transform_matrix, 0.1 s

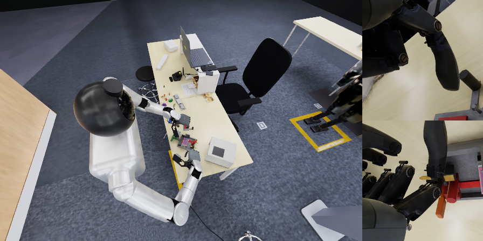R 322 -159 71, -31 13 -94, 39 92 0, 35, tips 22 90 50, 6 150 132, -22 87 78, -43 102 82, -63 120 75. L 394 96 88, 1 21 -98, -89 45 9, 56, tips 20 -58 58, 16 -153 141, -18 -101 59, -38 -117 63, -56 -130 67. Camera 177 -462 1081, 19 52 -83, 94 -34 0
right matrix: -0.863 0.395 -0.314 0.322 0.373 0.919 0.130 -0.159 0.340 -0.005 -0.941 0.071; gripper: 0.035; thumb: 0.022 0.090 0.050; index: 0.006 0.150 0.132; middle: -0.022 0.087 0.078; ring: -0.043 0.102 0.082; little: -0.063 0.120 0.075
left matrix: -0.458 -0.889 0.013 0.394 -0.867 0.450 0.212 0.096 -0.195 0.086 -0.977 0.088; gripper: 0.056; thumb: 0.020 -0.058 0.058; index: 0.016 -0.153 0.141; middle: -0.018 -0.101 0.059; ring: -0.038 -0.117 0.063; little: -0.056 -0.130 0.067

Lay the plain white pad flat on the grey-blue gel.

right matrix: -0.864 0.394 -0.314 0.322 0.372 0.919 0.130 -0.159 0.340 -0.005 -0.940 0.071; gripper: 0.040
left matrix: -0.438 -0.899 0.001 0.395 -0.878 0.427 0.216 0.107 -0.194 0.094 -0.976 0.090; gripper: 0.063
